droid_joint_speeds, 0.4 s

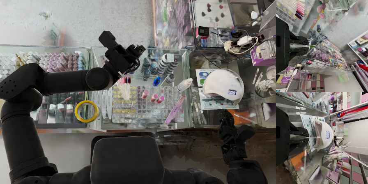R joints 85 -34 -47 -136 -65 0 -14, 266 -530 23, 83 -26 -49, -30 -95 0, 8. L joints 98 151 96 -115 153 -39 61, 538 -77 139, 57 -39 -73, 44 -60 67, 7. Camera 146 3 860, 25 -9 -96, -1 -100 9

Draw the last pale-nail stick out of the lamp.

[0.38, 0.33, 0.05, 0.11, 0.46, -0.43, 0.95, 1.00, 0.00, 0.00, 0.00, 0.00, 0.00, 0.00, 0.00, 1.00]
